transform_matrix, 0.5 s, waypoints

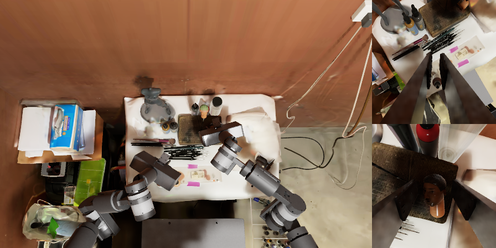R 583 -83 59, 45 12 -89, 27 -96 1, 50. L 420 111 166, 37 -22 -90, -52 -85 -1, 11. Camera 228 39 1322, 28 0 -96, 0 -100 0
right matrix: 0.851 0.274 0.447 0.583 0.246 -0.962 0.121 -0.083 0.463 0.007 -0.886 0.059; gripper: 0.050
left matrix: 0.766 -0.524 0.372 0.420 -0.475 -0.852 -0.221 0.111 0.433 -0.007 -0.901 0.166; gripper: 0.011

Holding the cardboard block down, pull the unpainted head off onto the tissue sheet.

right matrix: 0.836 0.286 0.468 0.566 0.251 -0.958 0.137 -0.085 0.488 0.003 -0.873 0.092; gripper: 0.051
left matrix: 0.766 -0.518 0.381 0.425 -0.466 -0.855 -0.227 0.107 0.443 -0.004 -0.896 0.163; gripper: 0.009
